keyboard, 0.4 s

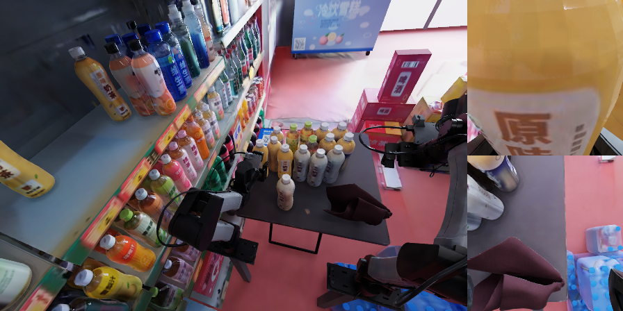R 428 492 349, 12 88 45, 96 1 -27, 98. L 20 663 545, 42 25 87, 90 0 -44, 58. Camera 799, -11 74 67, 99 15 0

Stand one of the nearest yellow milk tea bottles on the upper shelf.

L> a1 f1 s1 x19
